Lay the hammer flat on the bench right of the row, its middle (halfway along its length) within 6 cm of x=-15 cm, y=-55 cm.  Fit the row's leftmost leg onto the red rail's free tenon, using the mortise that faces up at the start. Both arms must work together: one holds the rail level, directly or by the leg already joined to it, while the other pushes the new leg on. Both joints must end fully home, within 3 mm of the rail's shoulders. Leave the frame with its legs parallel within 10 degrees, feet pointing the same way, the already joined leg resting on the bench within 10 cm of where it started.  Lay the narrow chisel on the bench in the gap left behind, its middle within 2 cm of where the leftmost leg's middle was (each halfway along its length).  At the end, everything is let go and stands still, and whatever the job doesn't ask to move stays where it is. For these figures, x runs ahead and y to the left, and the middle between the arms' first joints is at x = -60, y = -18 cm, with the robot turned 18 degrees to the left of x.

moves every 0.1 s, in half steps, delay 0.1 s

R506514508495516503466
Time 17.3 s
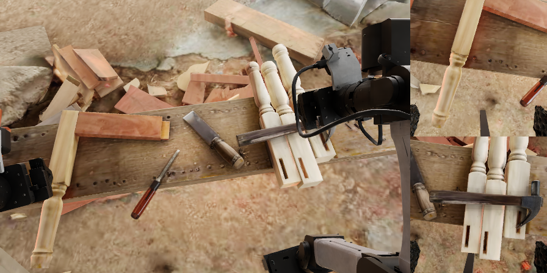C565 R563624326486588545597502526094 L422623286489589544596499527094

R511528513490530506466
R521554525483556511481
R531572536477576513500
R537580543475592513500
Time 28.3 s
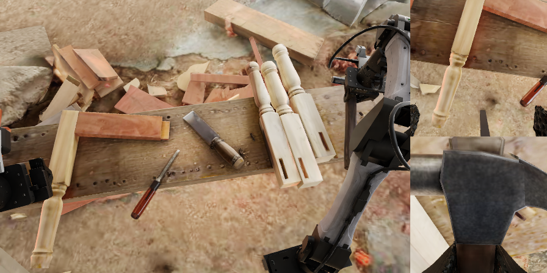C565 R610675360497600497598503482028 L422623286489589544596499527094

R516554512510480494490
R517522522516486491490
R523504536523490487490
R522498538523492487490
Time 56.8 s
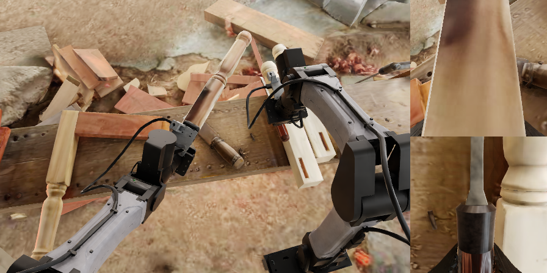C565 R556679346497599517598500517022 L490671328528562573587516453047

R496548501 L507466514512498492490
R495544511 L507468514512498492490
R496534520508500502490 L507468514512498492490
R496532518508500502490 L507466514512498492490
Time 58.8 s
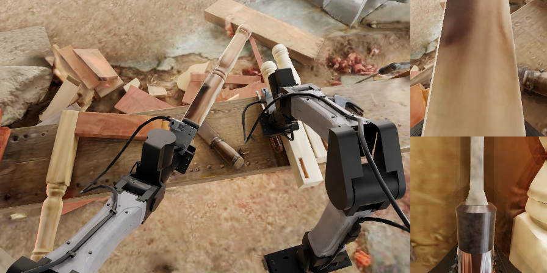C565 R555695345497599516598500518022 L491669329529558576588516455047

R501502506 L503492503
R501502506 L503494503
R499502506 L503494503
R499502506 L503494503
R501502506 L503494503
R501502506 L503496503
R499502506 L502494502
R499502504 L502494502
R501502504 L502494502
R501502504 L502496502
R501500504 L502494502
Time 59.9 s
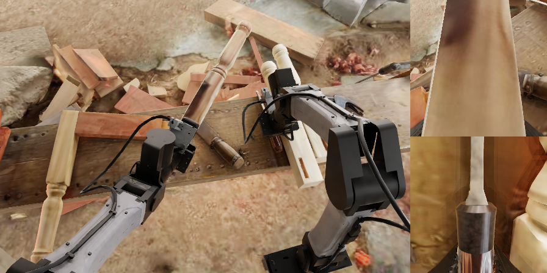C565 R555695345497599516598500518022 L491668330529558577588516455047

R501500504 L502494502
R501500504 L502494502
R501500504 L502494502
R501500504 L502494502
R501500504 L503496503
R499500504502500500514 L502496502
R499500504502500500511 L502496502
R499502504502500500510 L502496502
L502496502
R503502497 L502496502
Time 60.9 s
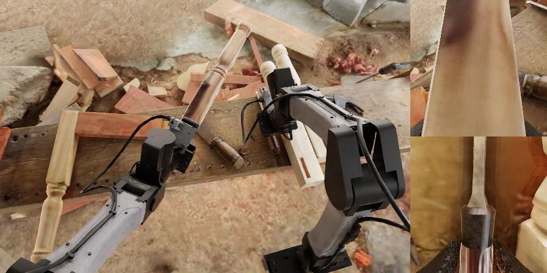C565 R554695346496598518598501518033 L491668330529558577588516455047

R503502495 L502496502
R505484489 L502496502
R505464487 L501496504
R507424479 L499496504
R508386475 L502496502
R508350475 L502496502
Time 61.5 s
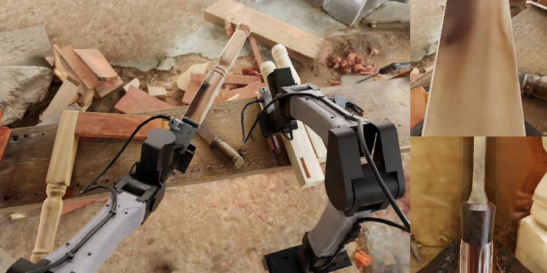C565 R554693345496599516598501518033 L491668330529558577588516455047

R509338471 L502496502
R510386465 L502496502
R511438461490500498500 L502496502
R513474462488500497500 L502496502
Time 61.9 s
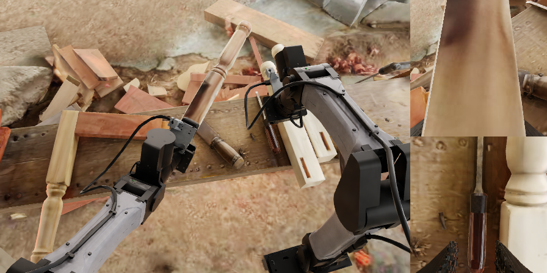C565 R554674346495597522598501518033 L491668330529558577588516455047

R511480472490500498500 L501496504
R509478479 L502496502
R508478483 L502496502
R507476487 L502496502
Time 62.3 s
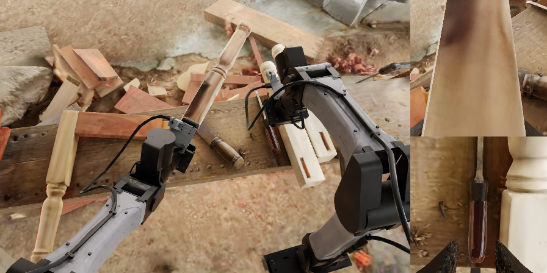C565 R554674343496598518598501518033 L491668330529558577588516455047

R507476487 L502496502
R507476487 L502496502
R507476489 L499496504
R507476489 L499496504
R507476489 L502496502
R507476489 L502496502
R507476489 L502496502
R506478491 L502496502
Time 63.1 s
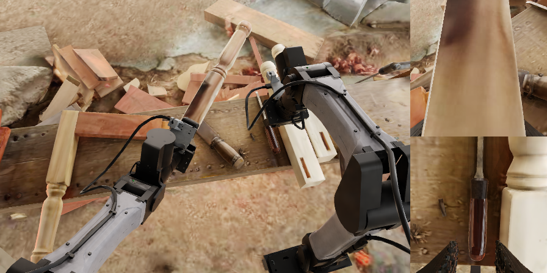C565 R554673343496598517598501518033 L491668330529557577588515455047

R506482493 L502496502
R505486495 L502496502
R503488497 L502496502
R502488498 L502496502
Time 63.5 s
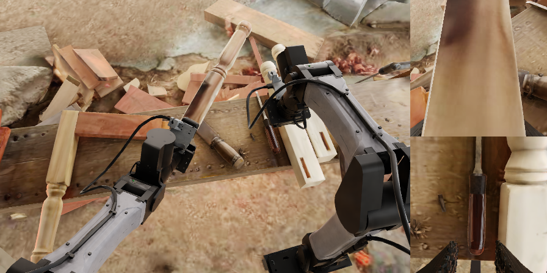C565 R555672342496599516598501518033 L491668330529557577588515455047

R500488500 L499496504
R500488500 L499496504
R502488500 L502496502
R502488500 L502496502
R502488500 L502496502
R502488500 L502496502
R495458497507486504540 L502496502
R489430493513474507540 L502496502
R480384487518454510537 L502496502
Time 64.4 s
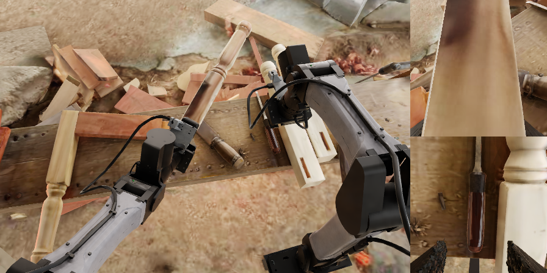C565 R555670342496598517598500520061 L491668330529557577588515455047

R472356479521438515517 L502496502
R460356470522424519509 L502496500502508500490
R453370461519414523500 L504498499502516500490
R449416454516406522500 L509500496503530503490
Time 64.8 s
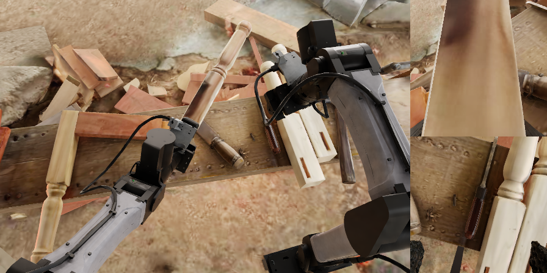C565 R554646341487594531589498545087 L491668330529557577588515455047

R445450455516402522500 L514502491503544505490
R440482456517400524500 L520502486503558505490
R437488459522400528500 L527504481503568505490
R437492463526400529500 L532506476503576505490
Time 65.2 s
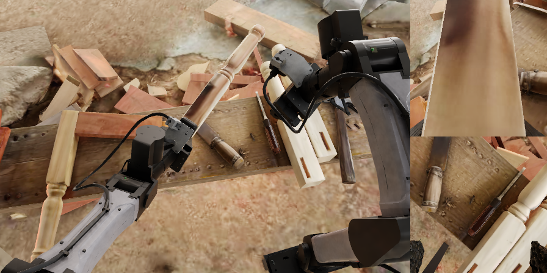C565 R550637336468590529562497579087 L490667330540556573580518443047

R437498461526400530500 L536514469501580506490
R437498463526398530500 L538532457494584507490
R437498461525398532500 L536552449488586508490
R419522461524402532500 L532570442480580508490
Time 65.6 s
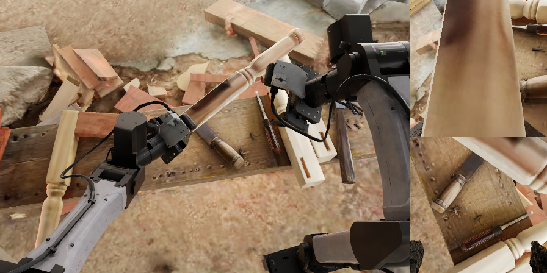C565 R544634331450583522521487597087 L492659333559549565559529425047

R403544468520408531500 L527576436476572505490
R380582477510432527500 L523572433473558502490
R362608492505454524500 L521568435469548499490
R370612505504476519500 L518564438468536497490
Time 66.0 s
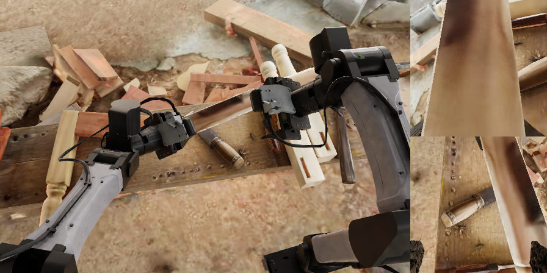C565 R533642325438579506482479596087 L493660332570551550536536414047

R383596521504490519500 L515564444466528494490
R403574529504500517500 L513566443463522492490
R414570528501504515500 L521552445468522489490
R432566521495504511500 L526542447471522485490
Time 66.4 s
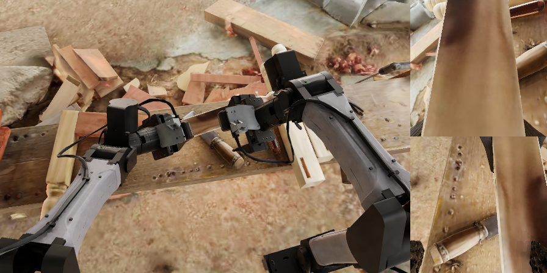C565 R520654325435576502474476593087 L491663332569555547531536412047

R445564516492504508500 L533536446473524484490
R463556510490504506500 L539532445473526482490
R472550504489502504500 L544528442474528480490
R479548501487502503500 L548526441474530478490
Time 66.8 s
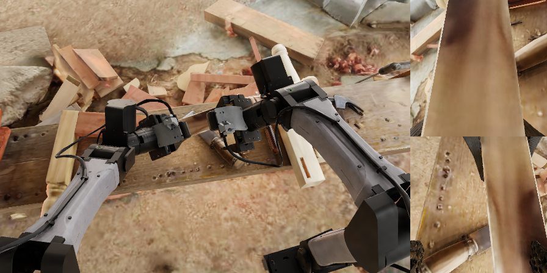C565 R513657327432573506476471593087 L488664333565558549534535413047

R482546500487500501500 L549524439474532478490
R482546498487500501500 L549524439474532478490
R482546498487500501500 L549524439474532478490
R482546498487500501500 L549524439474532478490
R482546498487500501500 L549524439474532478490
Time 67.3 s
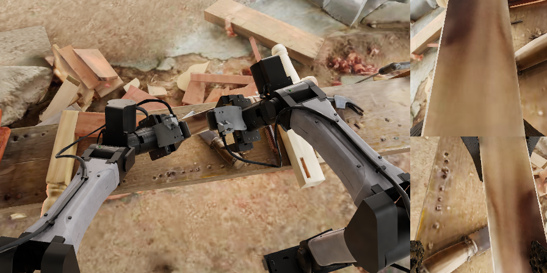C565 R513657328432573506477471593087 L488665333565558549534535413047

R484544498489500502500 L548522441476530478490
R484542498489500502500 L543514446478528479490
R488534497491500502500 L537504453484524482490
R488524499493500503500 L536494457488522481490
